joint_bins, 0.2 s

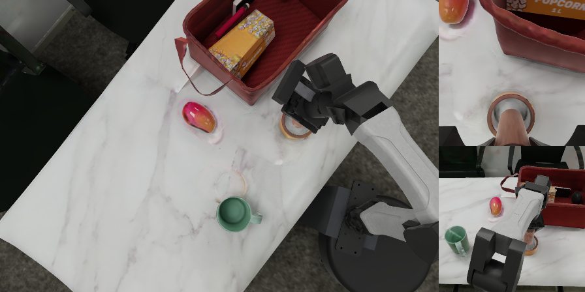R joints -42 90 77 -59 -10 -29, 235 -201 127, 34 -7 -94, -20 -98 1, 40. Camera 391 17 944, 3 -10 -99, -95 -31 0

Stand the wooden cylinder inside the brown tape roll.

128 129 122 134 127 128 0
